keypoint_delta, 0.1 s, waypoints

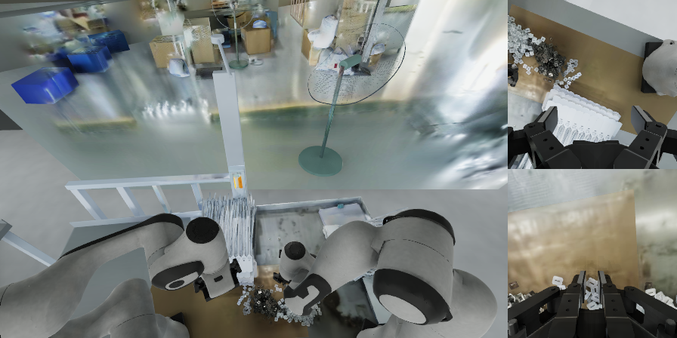R 114 1052 335, 0 100 1, 99 0 -11, 15. L -133 769 246, -2 100 -2, -91 -3 -42, 85. Camera 1083, -2 71 70, 100 3 0

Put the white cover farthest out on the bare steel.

R502498503514500496486500500 L499500500
